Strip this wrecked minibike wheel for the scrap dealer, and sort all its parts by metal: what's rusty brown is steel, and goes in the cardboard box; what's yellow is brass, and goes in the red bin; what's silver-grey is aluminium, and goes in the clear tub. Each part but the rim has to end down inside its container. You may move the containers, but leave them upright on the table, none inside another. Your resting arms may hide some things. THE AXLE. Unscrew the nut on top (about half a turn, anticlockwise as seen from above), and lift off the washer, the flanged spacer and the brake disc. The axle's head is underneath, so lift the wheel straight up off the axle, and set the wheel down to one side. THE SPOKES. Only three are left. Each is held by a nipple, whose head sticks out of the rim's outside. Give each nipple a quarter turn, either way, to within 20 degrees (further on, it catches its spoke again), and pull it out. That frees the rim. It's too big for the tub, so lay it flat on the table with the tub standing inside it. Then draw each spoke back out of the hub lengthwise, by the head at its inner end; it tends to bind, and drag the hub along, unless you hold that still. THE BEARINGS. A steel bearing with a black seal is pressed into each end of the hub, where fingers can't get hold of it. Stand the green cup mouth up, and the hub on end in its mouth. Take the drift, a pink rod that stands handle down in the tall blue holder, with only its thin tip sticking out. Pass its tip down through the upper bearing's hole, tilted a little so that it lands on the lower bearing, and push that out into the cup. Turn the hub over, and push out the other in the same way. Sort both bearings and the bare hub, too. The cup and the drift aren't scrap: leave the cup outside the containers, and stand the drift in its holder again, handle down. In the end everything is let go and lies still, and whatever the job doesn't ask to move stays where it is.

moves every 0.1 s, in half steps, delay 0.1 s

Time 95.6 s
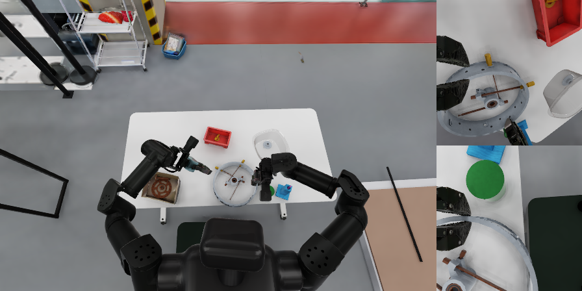C566 R559799325499600498400499503009e621701283 L496788341567574497555447436022e413717281

L501502496
L501502496
R499496502 L494514469492508494500
R499490502 L489526443486516489500
R499488502 L481532447488514493500
R497490513502492501492 L483532445486514492500
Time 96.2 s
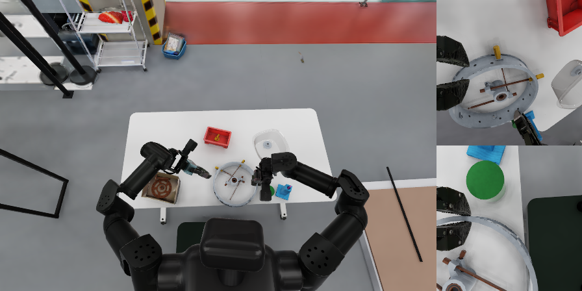C566 R559798325499600497400499503009e621700284 L495792333571569487547440435022e412717280

R498494524502482501493 L483532438483516489500
R499494527503482500492 L481532447486512492500
R498494532503482500493 L490518474494506498500
R495494535502476501492 L495508493
R496494540500474500493
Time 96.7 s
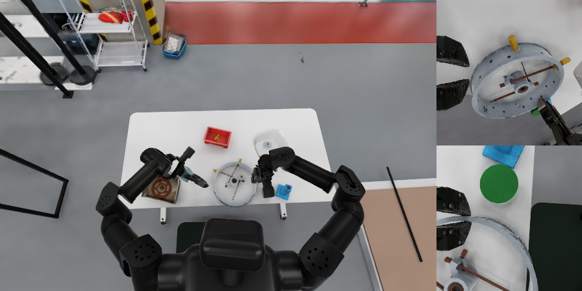C566 R559798329499600498401499488009e617699288 L492796323573563475538432437022e410718278

R495494542501474498493
R492494542503472500492
R490494538502472501492
R490494538502474501493
R489492540503474500493
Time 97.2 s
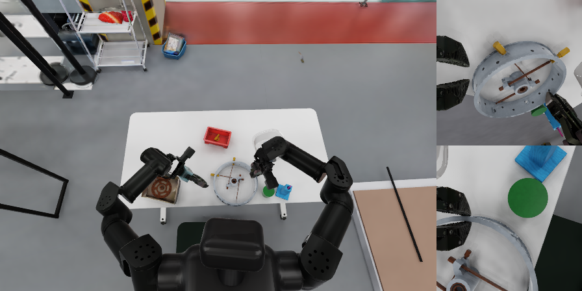C566 R557798338500600497407499463009e608698296 L492796323573563475537432437022e411718278

R486492537501474498493
R484492536500474500492
R484492536502472501493
R484492536502472501493
R480492535502474501492
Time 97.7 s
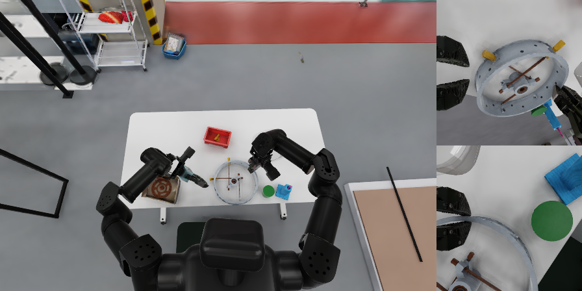C566 R554798346500600497420499440009e596695303 L492796323573563475537432437022e411718278

R479492532503474500493
R479494529501472498493
R479494529501472498493e462464518
R479494529503472500493e463464517
R487492528504474498493
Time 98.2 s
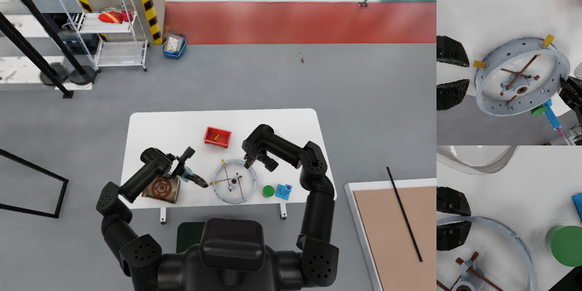C566 R549798352500600497435498424009e587691307 L492796323573563475537432437022e411718278

R491494518501484498493
R489496514500486500493
R490496515500486500493
R489494517503486500492
R487494516503488500493
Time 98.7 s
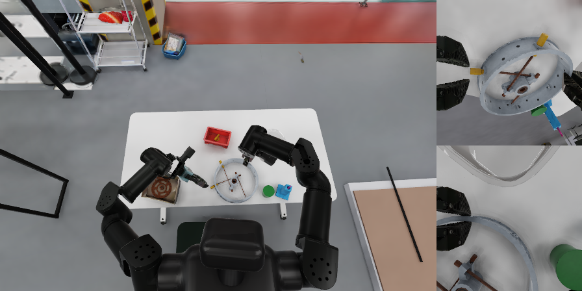C566 R546798356501600498448499414009e582687308 L492796323573563475537432437022e411718278

R492496509502492501493
R495502506
R499506504
R502504504
R500502503
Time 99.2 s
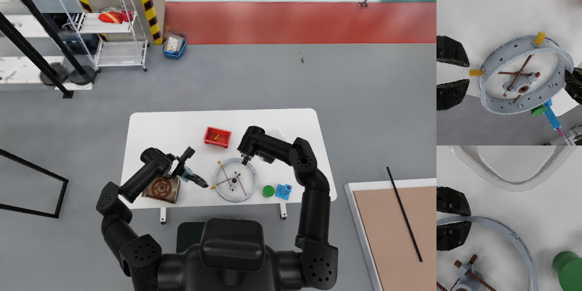C566 R545798357501600498451499413009e581687309 L492796323573563475537432437022e411718278

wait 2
L511510496
L519518492
L522522489
L516520490
L509512492
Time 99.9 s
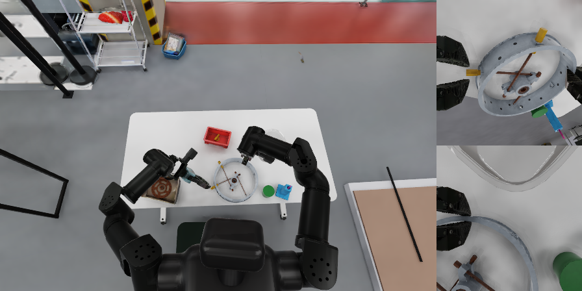C566 R545798358501600498452499413009e581687309 L495799322573563475537432437022e412720278

L508510493
L511510496
L514510496
L512512494
L512512494
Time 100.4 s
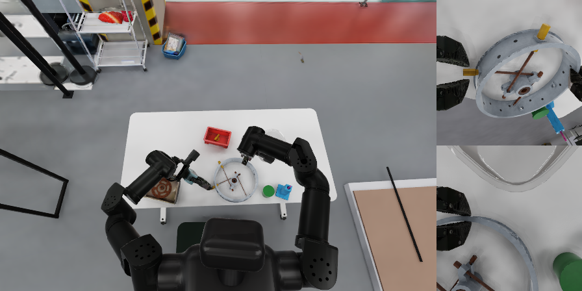C566 R545798358501600499452499413009e581687309 L497801321573563475537432437022e414721278

L508510496
L503506497500500500478
L498504499500500500478
L498502499500500500485
L500502497500500500489
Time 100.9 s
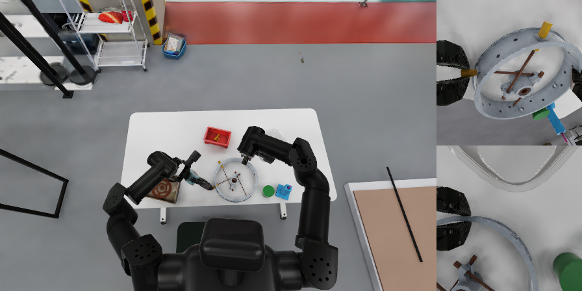C566 R545798358501600499452499412009e581687309 L499802321573563475537432437012e414722278

L501502498500500500489
L500502500500500500489
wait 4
L500500500512500507490
L500500500526500516490
L500498500533500519490
L498498499533500519490
L498498499532500518490
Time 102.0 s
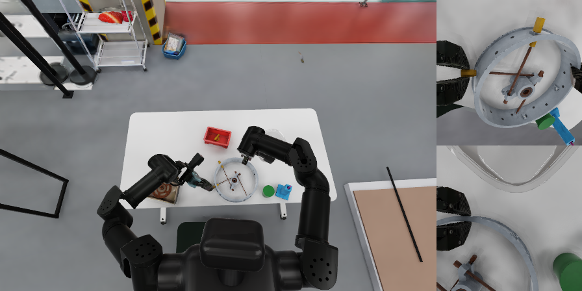C566 R545798358501600499452499413009e581687309 L499803321564576490545452425012e410722273

L497498497531500519490
L497498497531500519490
L497498497532500518490
L498498496532500518490
L498498496531500519490
